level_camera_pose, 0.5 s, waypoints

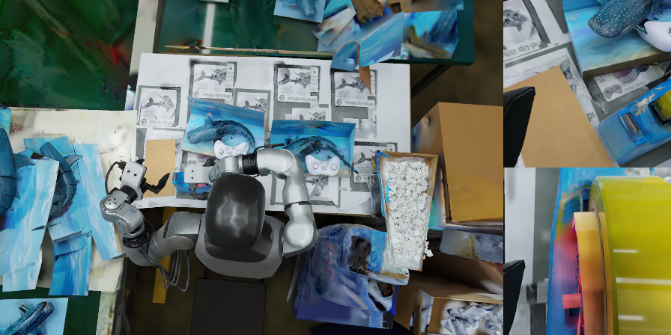R -153 1037 154, -45 89 -1, 2 3 100, 81. L -282 914 172, 40 58 71, 88 -2 -48, 82. Camera 1111, 0 98 19, 100 0 0
R462759289455589499502503600081 L430729293540558571588498452082

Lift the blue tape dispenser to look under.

R461760290455589499503503600028
